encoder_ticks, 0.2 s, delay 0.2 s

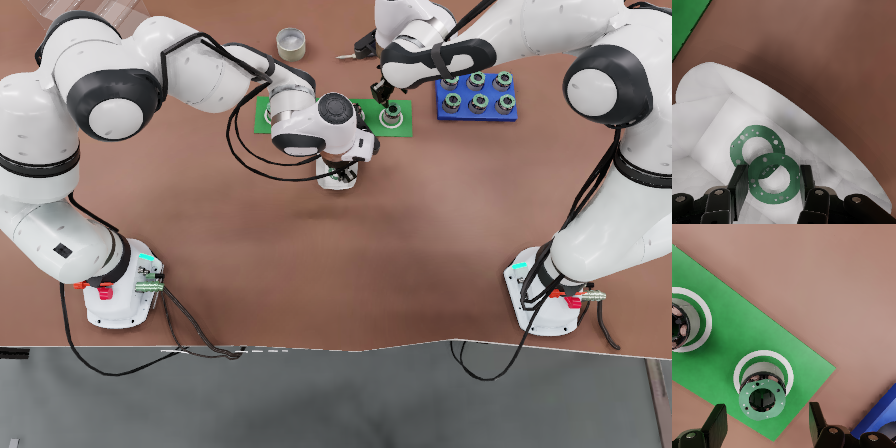R joints 19 27 22 -110 -17 128 13, 461 -155 93, -2 -11 -99, 64 -77 7, 64. L joints -41 33 -23 -119 31 149 -32, 274 -2 19, 8 -2 -100, -80 -59 -5, 39. Camera -238 3 1142, 31 -1 -95, 2 -100 1
2262,2359,2300,794,1850,3508,2195,64,1581,2425,1787,699,2402,3740,1682,39

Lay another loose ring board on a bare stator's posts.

2250,2341,2312,776,1872,3511,2180,64,1582,2425,1785,699,2400,3740,1682,30
